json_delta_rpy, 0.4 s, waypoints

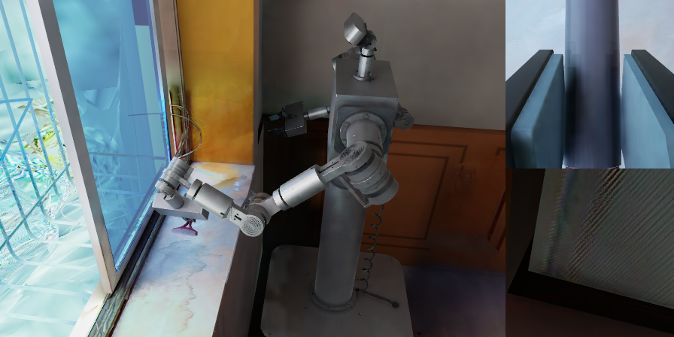R 315 -417 99, 93 -2 -36, 10 -95 30, 82. L 507 263 126, -4 -58 -82, -100 6 0, 17. Camera 152 1369 1094, 11 -82 -56, -99 -14 0

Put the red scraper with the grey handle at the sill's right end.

{"right": {"position": {"x": 0.0, "y": 0.0, "z": -0.1}}, "left": {"position": {"x": 1.4, "y": -12.8, "z": 5.0}, "rotation": {"roll": -0.2, "pitch": -0.4, "yaw": -0.2}, "grip": 0.00}}
